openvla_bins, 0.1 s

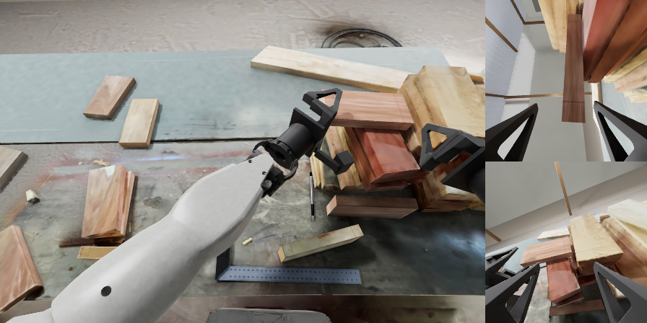R 335 -37 388, 5 -65 76, 95 26 16, 89. L 178 -107 502, 70 -63 33, 0 47 88, 89. Camera 613, -4 -49 -87

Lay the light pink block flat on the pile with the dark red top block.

128 128 128 128 128 128 252 117 131 125 128 128 128 255
